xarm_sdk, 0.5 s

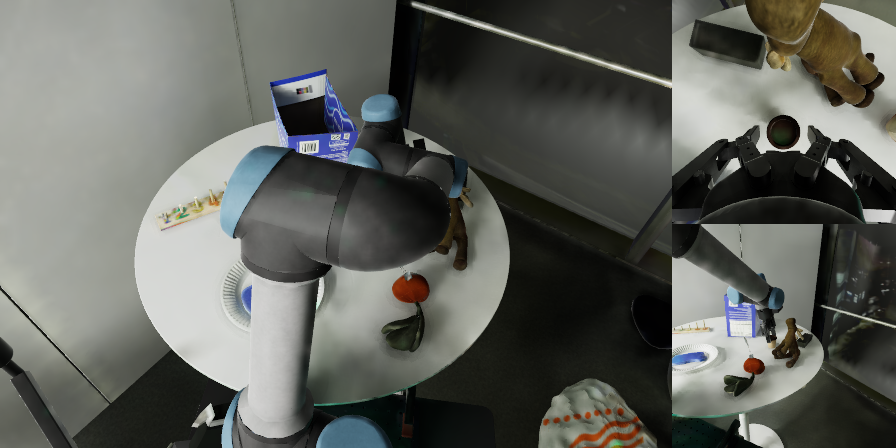R 604 -28 53, 5 -24 -97, -99 -17 0, 75. Camera -202 -4 870, 66 11 -75, 17 -99 0
arm.set_servo_cartesian([603.7, -27.9, 52.9, -179.7, -14.3, -80.5])
arm.set_gripper_position(747)

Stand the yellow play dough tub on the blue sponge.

arm.set_servo_cartesian([604.8, -27.5, 24.2, -179.9, -14.4, -80.3])
